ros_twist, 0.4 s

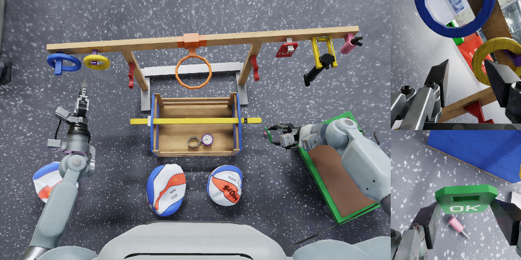R 391 -313 139, 17 55 -82, 87 30 39, 56. L 531 394 343, 100 1 -3, 3 -51 86, 40. Camera 155 -8 1213, 24 1 -97, 0 -100 -1

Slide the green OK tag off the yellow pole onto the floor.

right_twist: {linear: {x: -0.018, y: 0.020, z: -0.040}, angular: {x: -0.30, y: -0.52, z: 0.42}}
right_gripper: {position: 0.044}
left_twist: {linear: {x: 0.068, y: -0.070, z: 0.010}, angular: {x: 0.01, y: -0.07, z: 0.11}}
left_gripper: {position: 0.040}
